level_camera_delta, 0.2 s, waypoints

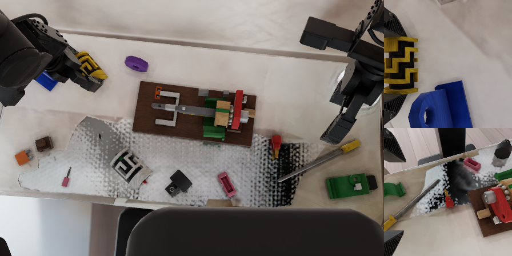R 264 725 163, -16 90 -41, 38 44 81, 101. L -242 849 315, 20 96 18, -65 0 76, 80. Camera 855, 0 98 21, 100 0 0

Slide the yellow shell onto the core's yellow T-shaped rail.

R500500500500500500499 L502454498500500500458
